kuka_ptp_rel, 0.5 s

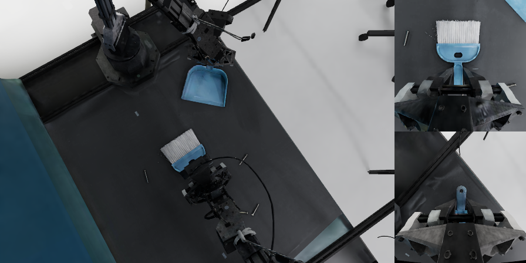R joints 43 8 43 31 46 -119, -246 -305 28, -23 -27 -93, -75 66 -1, 24. L joints 0 20 31 9 9 -11, 2 13 14, 3 -50 -86, -100 -5 0, 24. Camera 11 9 792, -10 -15 -98, -85 53 0

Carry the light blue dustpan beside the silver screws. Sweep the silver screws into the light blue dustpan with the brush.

R: PTP_REL {A1 -2.52, A2 -3.09, A3 2.57, A4 1.08, A5 -0.47, A6 1.98}
R: GRIP(0.0)
L: PTP_REL {A1 -2.39, A2 -4.81, A3 3.00, A4 5.74, A5 3.97, A6 -9.28}
L: GRIP(0.0)
